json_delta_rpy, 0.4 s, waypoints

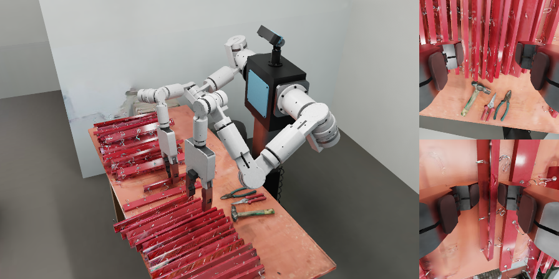R 539 11 24, -1 28 -96, -10 95 28, 42. L 512 351 174, 4 3 -100, 26 -97 -2, 102. Camera 871 1474 1298, -28 -78 -56, -94 34 0

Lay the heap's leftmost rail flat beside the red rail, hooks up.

{"right": {"position": {"x": 0.4, "y": -15.2, "z": 0.8}, "rotation": {"roll": 3.0, "pitch": 0.5, "yaw": 0.0}, "grip": 0.41}, "left": {"position": {"x": -1.2, "y": -1.9, "z": -0.7}, "rotation": {"roll": 0.1, "pitch": -0.1, "yaw": -0.1}, "grip": 0.99}}
